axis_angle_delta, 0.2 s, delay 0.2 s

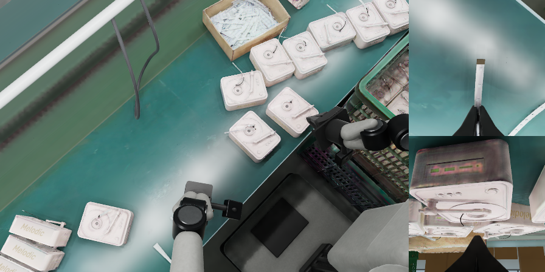R 276 -159 95, 67 -9 -74, 14 99 1, 0. L 331 211 44, 0 0 -100, -58 82 0, 2. Camera 248 252 992, 21 -20 -96, -71 -71 -1

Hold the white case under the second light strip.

right position: 0.0 0.0 0.0
left position: 0.1 0.2 3.4; rotation: 0.34 0.88 -0.33 0.3; gripper: 0.0
